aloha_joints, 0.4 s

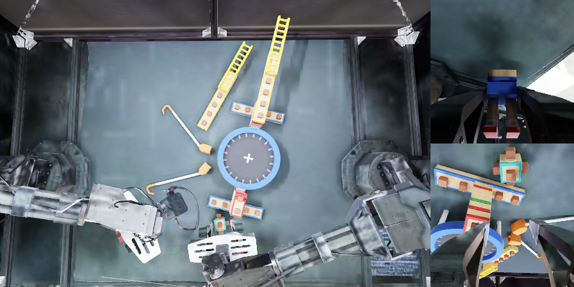R joints 22 27 -18 -15 86 -71, -126 -17 120, 28 0 -96, -10 99 -3, 44. L joints -12 3 15 -18 92 -39, -130 209 158, -23 40 -89, -87 -49 1, 30. Camera 0 -7 853, 11 1 -99, 0 -100 -1
[-0.205, 0.051, 0.265, -0.320, 1.603, -0.689, 0.48, 0.390, 0.464, -0.310, -0.267, 1.501, -1.240, 0.71]

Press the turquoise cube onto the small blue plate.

[-0.198, 0.073, 0.273, -0.321, 1.600, -0.688, 0.00, 0.421, 0.491, -0.297, -0.272, 1.446, -1.210, 0.73]
